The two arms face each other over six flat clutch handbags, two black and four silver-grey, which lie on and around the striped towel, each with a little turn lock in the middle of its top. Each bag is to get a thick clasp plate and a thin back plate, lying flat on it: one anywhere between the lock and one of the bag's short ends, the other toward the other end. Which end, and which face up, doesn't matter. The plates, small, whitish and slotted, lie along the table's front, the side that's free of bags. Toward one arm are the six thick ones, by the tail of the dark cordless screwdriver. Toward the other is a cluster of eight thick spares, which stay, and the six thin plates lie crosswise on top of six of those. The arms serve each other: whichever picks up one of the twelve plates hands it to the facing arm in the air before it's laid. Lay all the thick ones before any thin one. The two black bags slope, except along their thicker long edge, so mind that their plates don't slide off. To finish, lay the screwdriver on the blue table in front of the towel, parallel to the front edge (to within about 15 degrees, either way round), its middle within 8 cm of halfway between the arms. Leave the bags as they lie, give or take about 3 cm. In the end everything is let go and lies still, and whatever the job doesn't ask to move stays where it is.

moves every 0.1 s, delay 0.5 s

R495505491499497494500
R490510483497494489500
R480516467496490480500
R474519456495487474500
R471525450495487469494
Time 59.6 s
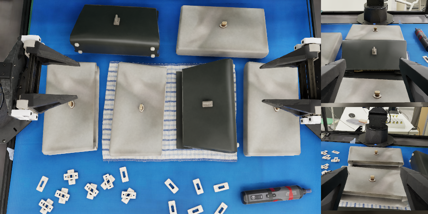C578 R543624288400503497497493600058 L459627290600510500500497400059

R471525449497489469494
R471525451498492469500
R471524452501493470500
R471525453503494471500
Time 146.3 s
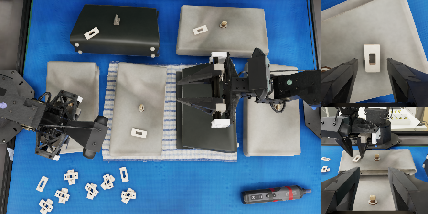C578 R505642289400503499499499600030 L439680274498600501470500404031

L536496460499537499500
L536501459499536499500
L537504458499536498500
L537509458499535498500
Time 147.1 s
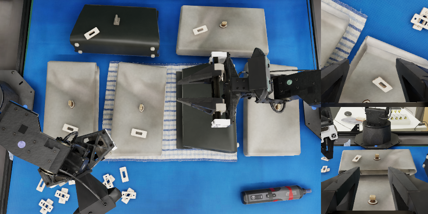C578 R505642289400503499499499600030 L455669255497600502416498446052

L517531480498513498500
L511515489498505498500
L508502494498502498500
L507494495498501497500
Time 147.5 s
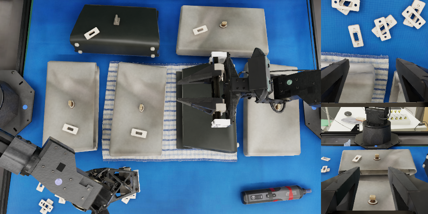C578 R505642289400503499499499600030 L468678240496600502400496493052

L506493496498501497500
L505492495
L504493497
L505493498
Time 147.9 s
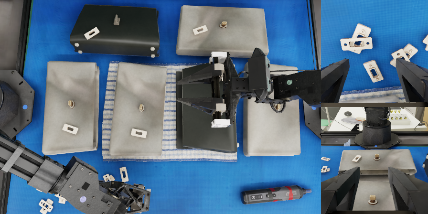C578 R505642289400503499499499600030 L472689234496600503400496508052

L504494497
L502495498
L501496499
L501496499
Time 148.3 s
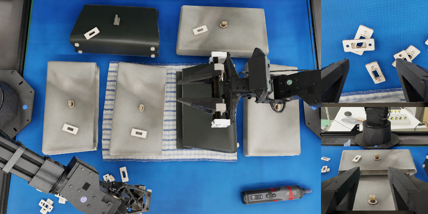C578 R505642289400503499499499600030 L473689234497600502400497509052

L502496499
L501497500
hold
hold
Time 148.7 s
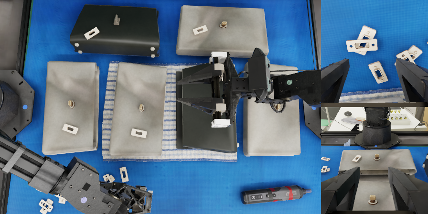C578 R505642289400503499499499600030 L474688234498600502400498509052

hold
hold
hold
L502502496500497501500
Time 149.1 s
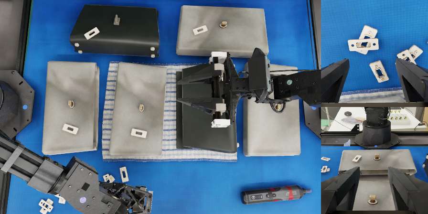C578 R505642289400503499499499600030 L474687233498600501400498509052

L506504493500494501500
L506511493500495501500
L503520497501498502500
L501522497
L501522498
L501520498
L500517498
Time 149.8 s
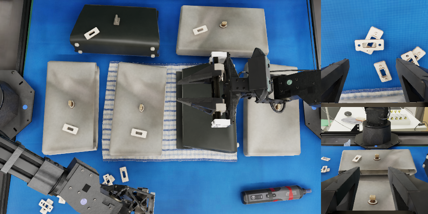C578 R505642289400503499499499600030 L476686232499600500400499507052

L499513499
L498510500
L498510500
L498509500
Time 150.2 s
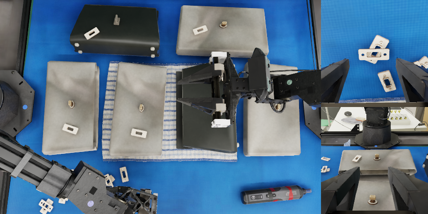C578 R505642289400503499499499600030 L477690231499600500400499505052

L498509500
L498509500
L498507500
L499504500
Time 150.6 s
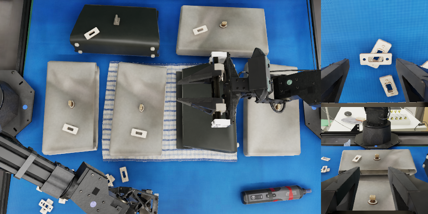C578 R505642289400503499499499600030 L478692231499600500400499505052

hold
hold
hold
hold
hold
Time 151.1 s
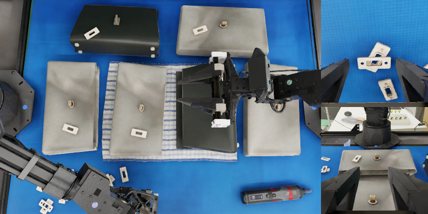C578 R505642289400503499499499600030 L477694231498600501400498505052

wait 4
L500500500500500500474
L500500500500500500474
L499500501501500500485
L500500500500500500490
L500501500500500500490
L501500500500500500490
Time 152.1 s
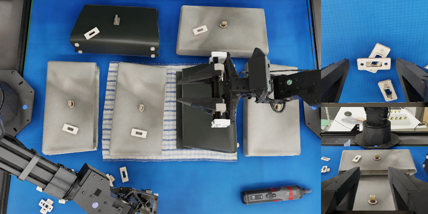C578 R505642289400503499499499600030 L477694231498600501400498505046

R499501500 L500487501500500499490
R498501500 L501473502
R497503500 L503455513495500491490
R496504500 L507441522490500483490
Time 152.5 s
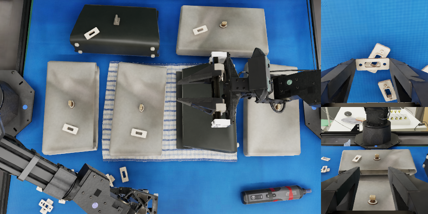C578 R505642289400503499499499600030 L477694231498600501400498505036

R495503500 L509444536487500475490
R494502500 L509455545487499472490
R493502500 L508464547488498470490
R492501500 L508469547490498469490
R493501500 L508471547492497467490
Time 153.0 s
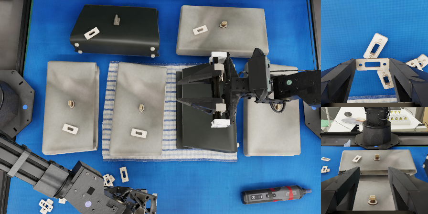C578 R505642289400503499498499600030 L477686232503600498400503506036

R493501501 L508474546494496467490
R493501501 L507476545496495467490
R493501501 L507479546498494468490
R493501500 L508480544500494469490
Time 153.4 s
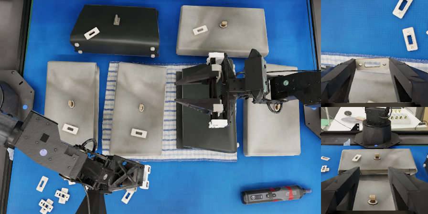C578 R504643289400503498498499600030 L481669245536592483407537503036

R492501501 L507481543502494470490
R492501501 L507483543502492471490
R493501501 L507484541503491472490
R493501501 L508485539504491473490
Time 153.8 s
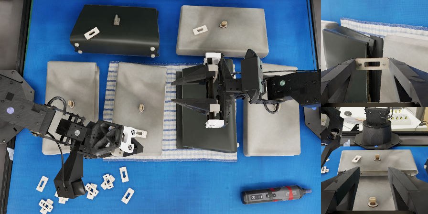C578 R502643289400503498498499600030 L485659260570568479430571497036

R493500500 L508489538505490474490
R494501500 L510493533505491479490
R494501500 L510497527504493484490
R496502501 L506502517502495492490
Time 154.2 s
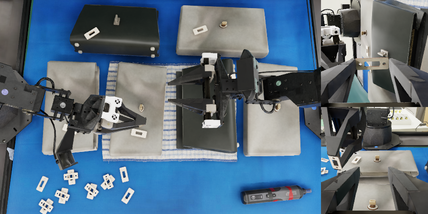C578 R500643289400503498498499600030 L489650274592537485462593496036

R497501501 L502503509501497497490
R497501500 L500504504
R498500500 L500504502
R498500501 L500504502
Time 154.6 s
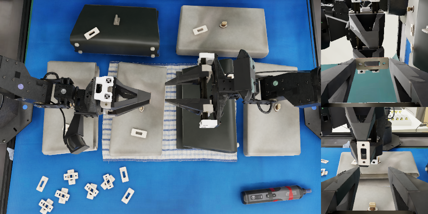C578 R499643289400502498498499600030 L493643285600507496493600500036

R498501500 L500504502
L500503502
L500502502
L499502502
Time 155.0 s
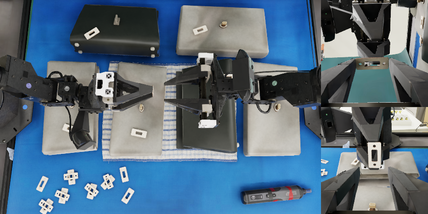C578 R498643289400502498498499600030 L494643288600502499498600501036

L499501501
hold
hold
R494498503500501500500 L499502500
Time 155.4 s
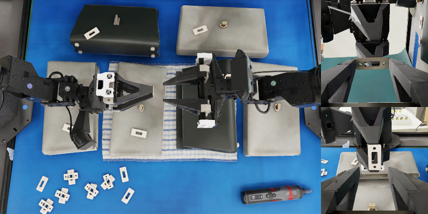C578 R498644289400503498498499600030 L494644288600502499498600502036

R490498506
R486497505 L499502499
R486498505
R489498504
R493499503
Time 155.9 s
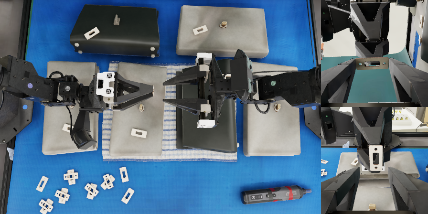C578 R498644289400503498498499600030 L494644288600502499498600501036

R496498502
R498498503
R499498501
R500498502
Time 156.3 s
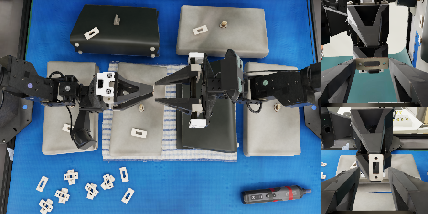C578 R493643289400503498498498600030 L494644288600502499498600501036

R500498502
hold
hold
hold
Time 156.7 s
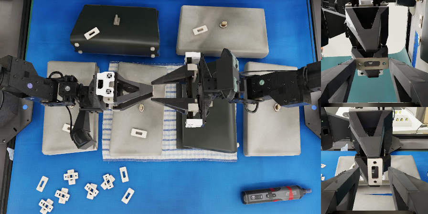C578 R492643289400503499499499600030 L494644288600502499498600501036

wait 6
R500499500500500500477
R500499500500500500477
R500499500500500500488
R500500500500500500494
R500500500500500500494
R500499500500500501494
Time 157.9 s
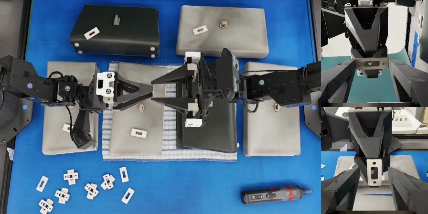C578 R492643289400503499499499600025 L494644288600502499498600501036

L500499500500501500517
L500500501500500500517
L500499501500500500511
hold
hold
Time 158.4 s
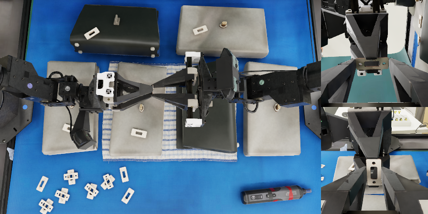C578 R492643289400503499499499600014 L494644288600502499498600501036

hold
R511503505500501495490 L492501496501501504500
R523505509499502492490 L483502492503503507500
R536507519499505484490 L477508483506506515500
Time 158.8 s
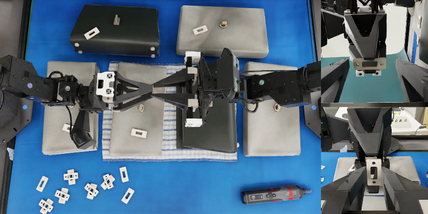C578 R492642289400502499499499600014 L494644288600503499497600501051

R544511527498507478490 L476512475509509520500
R546513530498509475490 L477515470510511523500
R545516532497509474490 L478518469512512525500
R544518530496509473490 L479518468513514526500
R544518531496510473490 L482514468513514525500
R544519532495511472490 L483514468514515525500
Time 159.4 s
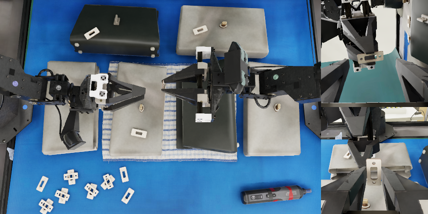C578 R497644292401511502501499600014 L490645287599511497489599504051

R542517532493512473490 L483515466514517526500
R540515533491513473490 L482516464515519526500
R541515534490514473490 L482519464515520527500
R542516535489515472490 L482523463517521528500
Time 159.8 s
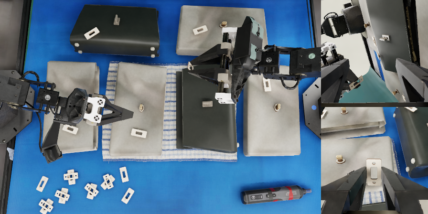C578 R514648305411544513514499599014 L480653276588546486458588523051

R542517536487516472490 L482524463517522528500
R544522537485517471490 L482527463518523528500
R544523537484518471490 L482530463518524528500
R543527535482518472490 L483537465517523527500
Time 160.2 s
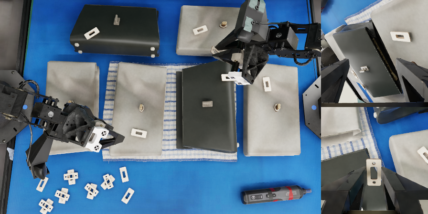C578 R527654316431569520527499596014 L474658266569570482442568545051

R542530535481518473490 L484542466516523526500
R533531527484515480490 L488543474512517519500
R524530519488511485490 L492540482508512512500
R512519508493506492490 L497524490503507506500
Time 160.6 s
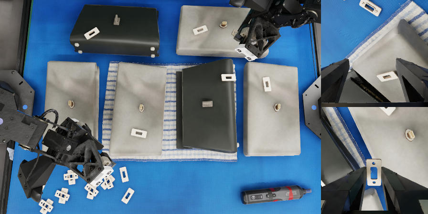C578 R542660329462591519545500589014 L467667255536592485439535571051

R505509502497502496490 L500510495501504503500
R501502499 L501501496
L501500497
R500501498 L500500497
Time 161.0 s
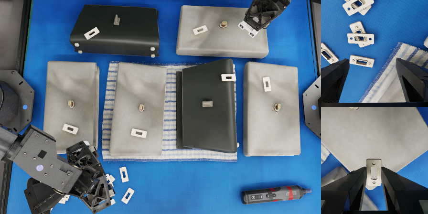C578 R557670343497600503564500577014 L460683244502600500454501589051

L500499497
hold
hold
hold
